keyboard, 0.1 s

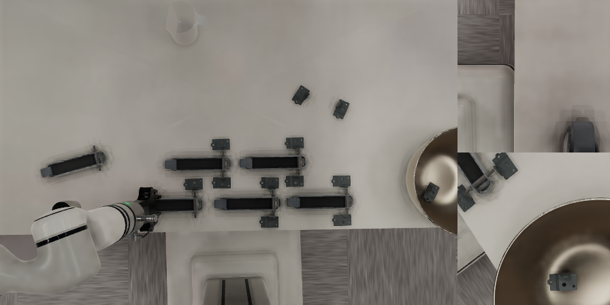R 477 601 -58, -10 98 -19, 52 21 83, 30. L -159 700 -96, 11 99 0, -2 0 100, 30. Camera 720, 0 100 3, 100 0 0

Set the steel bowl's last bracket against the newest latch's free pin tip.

R> d2 f19 q1 L> x30
